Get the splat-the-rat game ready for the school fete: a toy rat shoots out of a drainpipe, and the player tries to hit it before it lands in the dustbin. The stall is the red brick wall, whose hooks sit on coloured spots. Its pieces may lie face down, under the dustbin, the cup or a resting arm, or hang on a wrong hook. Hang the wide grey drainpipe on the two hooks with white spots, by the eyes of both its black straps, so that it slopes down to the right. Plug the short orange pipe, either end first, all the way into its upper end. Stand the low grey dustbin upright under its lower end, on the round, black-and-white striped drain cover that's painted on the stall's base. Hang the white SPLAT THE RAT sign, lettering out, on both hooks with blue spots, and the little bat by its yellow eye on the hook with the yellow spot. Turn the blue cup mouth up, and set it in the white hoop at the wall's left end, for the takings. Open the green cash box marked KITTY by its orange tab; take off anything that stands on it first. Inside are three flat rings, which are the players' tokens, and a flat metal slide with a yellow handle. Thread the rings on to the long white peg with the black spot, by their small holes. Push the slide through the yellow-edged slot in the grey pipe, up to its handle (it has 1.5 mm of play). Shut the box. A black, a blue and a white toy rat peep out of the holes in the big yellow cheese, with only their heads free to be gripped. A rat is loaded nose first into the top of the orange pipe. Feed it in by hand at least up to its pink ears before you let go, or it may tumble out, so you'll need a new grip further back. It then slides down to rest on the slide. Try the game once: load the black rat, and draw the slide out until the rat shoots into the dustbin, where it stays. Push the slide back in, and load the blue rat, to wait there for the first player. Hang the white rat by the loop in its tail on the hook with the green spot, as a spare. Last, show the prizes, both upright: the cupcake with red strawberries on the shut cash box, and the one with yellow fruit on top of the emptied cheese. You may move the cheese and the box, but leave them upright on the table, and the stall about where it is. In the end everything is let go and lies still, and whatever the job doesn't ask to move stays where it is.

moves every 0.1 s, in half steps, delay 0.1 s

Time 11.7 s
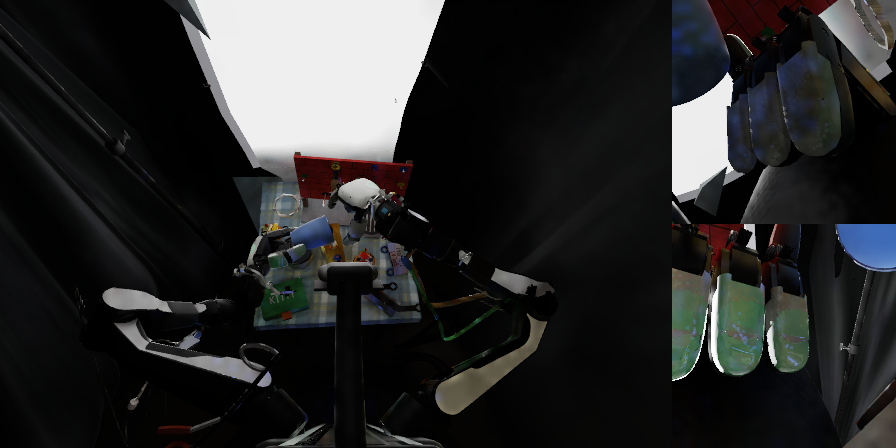C562 R501708365424560476534505406095 L475714354569447549474545585059

hold
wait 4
R486504498499500497500
R471510497500500494500
R472508495500498494500
R476510490
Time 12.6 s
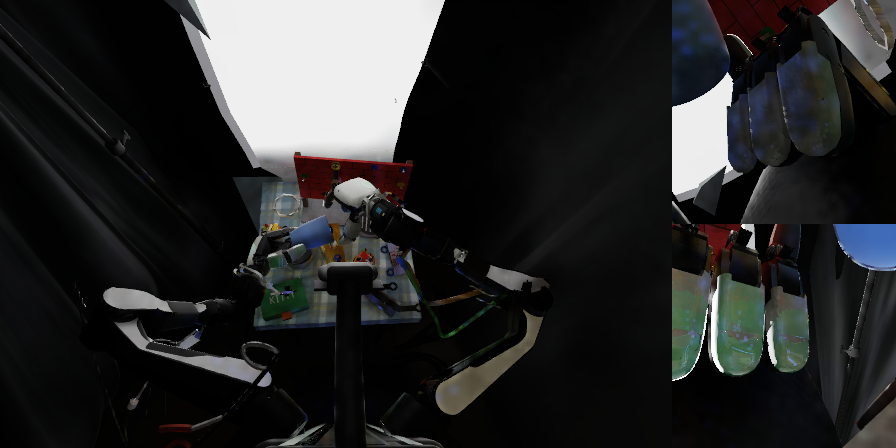C562 R498708365424561476533505406095 L475714354569447549474545586059

R480514492
R482516491
R488512493
R488510493
R489510495
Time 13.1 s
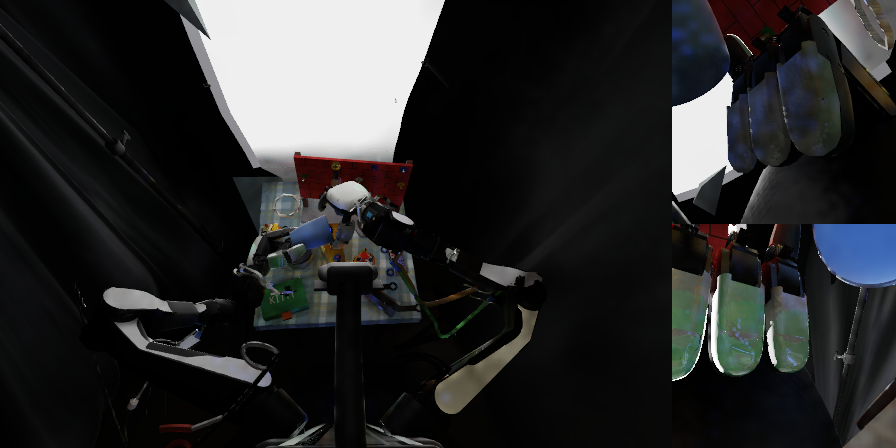C562 R495711364425561476533504406095 L475714354569447549474545586059

R487512495
R486512492501498498500
R488510493
R492506494500498500460
R497504497500498500460
